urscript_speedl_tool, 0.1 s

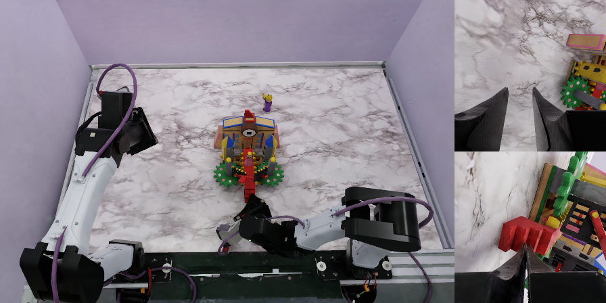R 75 911 359, -42 51 75, -30 -86 42, 0. L -206 741 459, 7 75 65, 91 -32 26, 25. Camera 944, 0 87 50, 100 0 0

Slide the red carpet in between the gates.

speedl(in_tool([-0.015, 0.011, 0.018, -0.05, 0.00, 0.00]), a=5) # right
rq_move(255) # right
speedl(in_tool([0.000, 0.000, 0.000, 0.00, 0.00, 0.00]), a=5) # left
rq_move(178) # left
